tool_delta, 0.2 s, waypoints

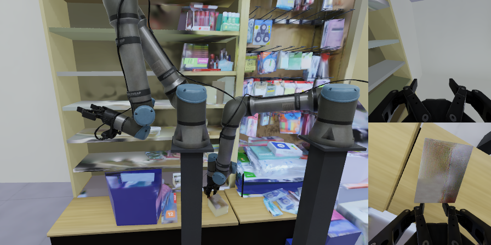R 194 840 1134, 0 100 0, -84 0 -54, 52. L -462 147 845, -93 -33 17, -17 -3 -98, 87. Camera 887, 0 25 97, 100 0 0

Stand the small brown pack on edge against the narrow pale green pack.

R504500505500500501501 L500500500500500500501
